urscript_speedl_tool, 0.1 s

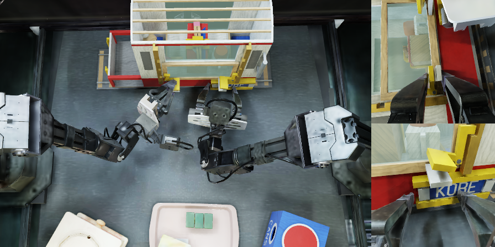R 97 914 347, 14 14 98, 99 -2 -14, 59. L -31 864 336, 65 6 76, -4 100 -5, 16. Camera 976, 0 96 26, 100 0 0

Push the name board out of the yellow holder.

speedl(in_tool([-0.008, -0.001, 0.000, 0.00, 0.00, 0.00]), a=5) # right
rq_move(0) # right
speedl(in_tool([0.000, 0.000, 0.000, 0.00, 0.00, 0.00]), a=5) # left
rq_move(255) # left
